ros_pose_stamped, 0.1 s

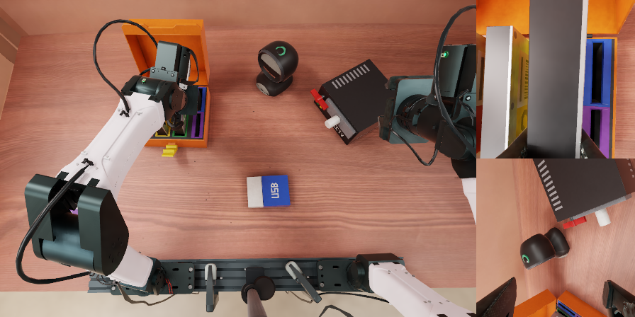R 317 -245 310, 63 1 -78, -78 -1 -63, 58. L 427 184 144, 48 9 -88, -4 -99 -12, 26. Camera 58 28 787, 31 1 -95, -1 -100 -2
right_pose: {position: {x: 0.3173, y: -0.2445, z: 0.3097}, orientation: {x: -0.670, y: 0.663, z: -0.234, w: 0.238}}
right_gripper: {position: 0.0578}
left_pose: {position: {x: 0.4273, y: 0.1839, z: 0.1436}, orientation: {x: -0.968, y: 0.036, z: -0.244, w: 0.054}}
left_gripper: {position: 0.0260}

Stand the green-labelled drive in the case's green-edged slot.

right_pose: {position: {x: 0.3174, y: -0.2447, z: 0.3096}, orientation: {x: -0.670, y: 0.663, z: -0.233, w: 0.238}}
right_gripper: {position: 0.0577}
left_pose: {position: {x: 0.4296, y: 0.1868, z: 0.1398}, orientation: {x: -0.974, y: 0.028, z: -0.225, w: 0.004}}
left_gripper: {position: 0.0000}
